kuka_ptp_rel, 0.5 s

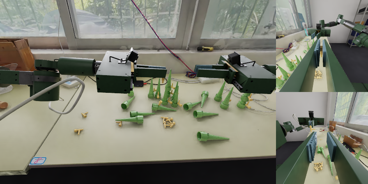R joints 36 36 -30 -106 25 -39 81, 488 -182 212, 8 100 -1, 100 -8 2, 21. L joints -20 62 4 -119 -50 3 -58, 450 -58 226, 6 -99 -10, -100 -6 0, 6. Torso joints 371. Base. Head 0 34. Camera 131 -2 377, 83 1 -56, 1 -100 -1

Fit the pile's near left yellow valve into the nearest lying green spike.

R: PTP_REL {A1 0.01, A2 0.22, A3 -0.03, A4 -0.03, A5 -0.20, A6 0.00, A7 0.16}
R: GRIP(42.9)
L: PTP_REL {A1 0.02, A2 -0.01, A3 0.00, A4 0.00, A5 0.03, A6 -0.01, A7 -0.07}
L: GRIP(2.6)
